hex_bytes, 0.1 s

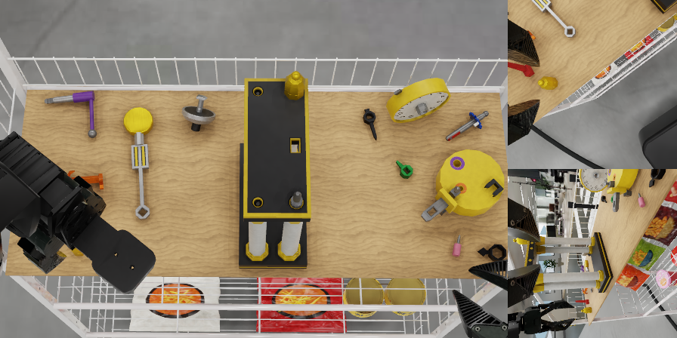R 228 836 185, -72 34 61, -65 -1 -76, 28. L -216 931 264, -6 100 8, -61 2 -79, 41. Camera 1025, 0 94 35, 100 0 0

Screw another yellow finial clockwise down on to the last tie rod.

80D805804800800800B347FE7FA82A7FB7F681191C
